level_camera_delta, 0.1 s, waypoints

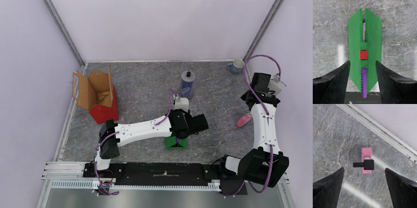R 450 765 424, 60 70 38, 54 0 -84, 72. L 70 794 347, 0 71 70, 100 2 -2, 44. Camera 970, -3 87 50, 100 4 0

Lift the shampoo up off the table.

R504527507498496501501 L501524510500499499499
